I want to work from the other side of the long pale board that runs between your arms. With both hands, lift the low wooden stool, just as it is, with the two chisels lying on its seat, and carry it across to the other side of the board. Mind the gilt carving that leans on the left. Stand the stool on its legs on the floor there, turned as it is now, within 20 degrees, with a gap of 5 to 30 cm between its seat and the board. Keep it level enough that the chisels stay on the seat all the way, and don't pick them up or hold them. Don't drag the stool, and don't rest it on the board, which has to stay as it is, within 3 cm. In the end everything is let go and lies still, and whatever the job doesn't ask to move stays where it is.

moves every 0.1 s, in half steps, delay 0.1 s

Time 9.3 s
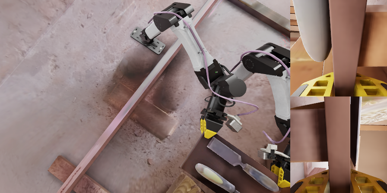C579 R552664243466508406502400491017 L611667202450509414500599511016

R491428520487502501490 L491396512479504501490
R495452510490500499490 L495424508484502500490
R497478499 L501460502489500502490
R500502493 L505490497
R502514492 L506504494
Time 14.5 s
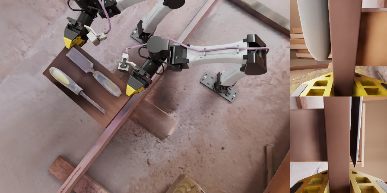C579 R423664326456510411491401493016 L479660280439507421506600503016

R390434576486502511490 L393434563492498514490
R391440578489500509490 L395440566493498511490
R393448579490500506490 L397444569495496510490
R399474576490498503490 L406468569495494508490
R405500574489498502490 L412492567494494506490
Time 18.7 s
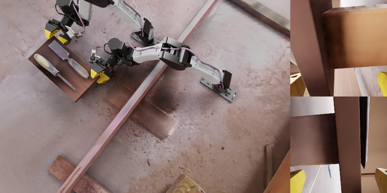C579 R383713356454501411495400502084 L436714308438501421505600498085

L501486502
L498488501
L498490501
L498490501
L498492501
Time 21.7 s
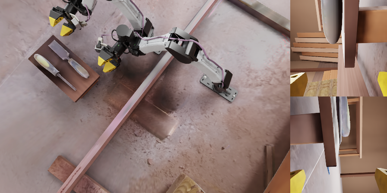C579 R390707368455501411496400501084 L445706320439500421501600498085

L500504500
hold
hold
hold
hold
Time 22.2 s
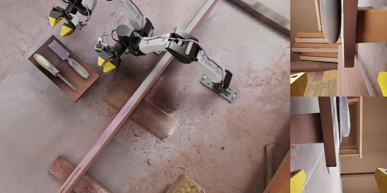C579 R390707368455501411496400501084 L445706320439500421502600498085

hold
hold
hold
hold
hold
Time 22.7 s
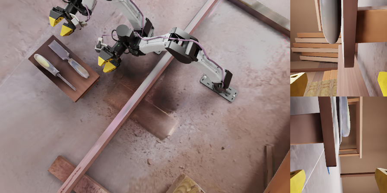C579 R390707368455501411496400501084 L445706320439500421502600498085

done
